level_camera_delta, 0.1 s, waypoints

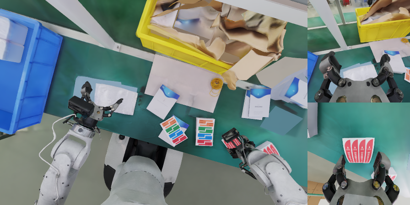R 399 763 -285, 1 100 1, 81 -1 58, 89. L -182 574 -10, 42 29 86, 90 1 -44, 120. Camera 782, -1 100 -10, 100 1 0

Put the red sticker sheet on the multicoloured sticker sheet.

R499501500501501500478
